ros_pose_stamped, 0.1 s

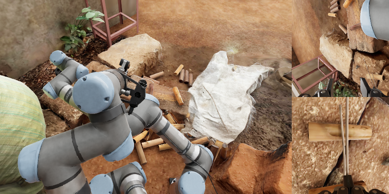R 641 406 215, 29 -10 -95, 95 -9 30, 4. L 316 91 628, 73 -10 -68, -59 40 -70, 46. Camera -103 31 1100, 57 -4 -82, -3 -100 3
right_pose: {position: {x: 0.6414, y: 0.4059, z: 0.2148}, orientation: {x: 0.735, y: 0.660, z: 0.073, w: 0.135}}
right_gripper: {position: 0.0035}
left_pose: {position: {x: 0.3156, y: 0.0910, z: 0.6276}, orientation: {x: -0.483, y: 0.778, z: -0.255, w: 0.312}}
left_gripper: {position: 0.0464}

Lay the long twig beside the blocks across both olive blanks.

right_pose: {position: {x: 0.6414, y: 0.4070, z: 0.2118}, orientation: {x: 0.734, y: 0.661, z: 0.073, w: 0.136}}
right_gripper: {position: 0.0002}
left_pose: {position: {x: 0.3156, y: 0.0910, z: 0.6276}, orientation: {x: -0.482, y: 0.778, z: -0.255, w: 0.312}}
left_gripper: {position: 0.0468}
